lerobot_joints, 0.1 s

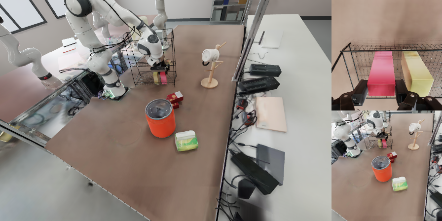R joints 16 -4 9 -147 37 142 71, 382 250 136, -10 36 -93, -97 -26 0, 46. Camera 851 -610 748, -33 56 -76, 91 39 -11
{"j1.pos": 15.9, "j2.pos": -3.5, "j3.pos": 9.3, "j4.pos": -147.4, "j5.pos": 37.0, "j6.pos": 142.4, "j7.pos": 70.8, "grip.pos": 73}

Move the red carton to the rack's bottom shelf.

{"j1.pos": 15.8, "j2.pos": -3.4, "j3.pos": 9.2, "j4.pos": -147.2, "j5.pos": 37.0, "j6.pos": 142.2, "j7.pos": 70.6, "grip.pos": 10}
